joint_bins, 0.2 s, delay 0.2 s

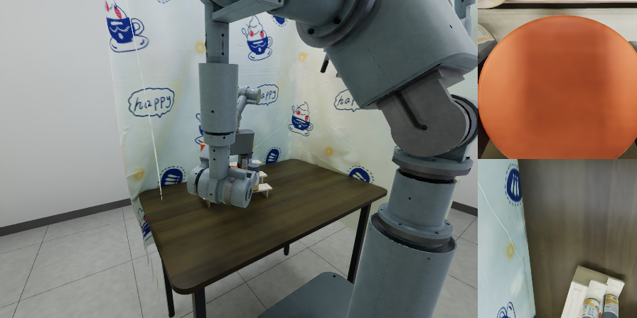R joints 115 107 -102 -116 -147 45 63, 378 -385 530, 30 4 -95, -95 4 -30, 88. L joints -130 -91 144 -120 3 117 -40, 372 176 127, 16 -4 -99, -23 -97 0, 51. Camera -303 570 430, 81 -51 -30, -54 -84 0

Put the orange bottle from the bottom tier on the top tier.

128 128 128 128 128 128 128 252 126 126 128 126 127 133 128 123
